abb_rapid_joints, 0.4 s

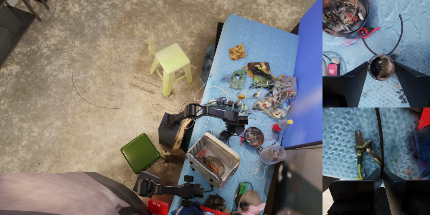R joints 16 88 50 -39 3 0, 281 -157 32, 22 1 -98, 26 -96 5, 4. L joints 18 109 81 -44 15 34, 418 316 77, 37 -15 -91, -34 -94 2, 46. Camera 72 -128 1578, -11 27 -96, 92 38 0
T_ROB_R: MoveAbsJ [16.1,88.0,49.5,-39.1,2.8,0.4], vmax, fine, tool0;
T_ROB_R: g_MoveTo 3.7;
T_ROB_L: MoveAbsJ [17.5,108.8,81.2,-43.7,14.9,34.5], vmax, fine, tool0;
T_ROB_L: g_MoveTo 46.2;

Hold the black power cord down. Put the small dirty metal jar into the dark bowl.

T_ROB_R: MoveAbsJ [10.8,88.3,49.9,-39.1,-0.7,-13.5], vmax, fine, tool0;
T_ROB_R: g_MoveTo 0.0;
T_ROB_L: MoveAbsJ [13.0,124.9,108.4,-47.3,7.8,15.6], vmax, fine, tool0;
T_ROB_L: g_MoveTo 0.0;
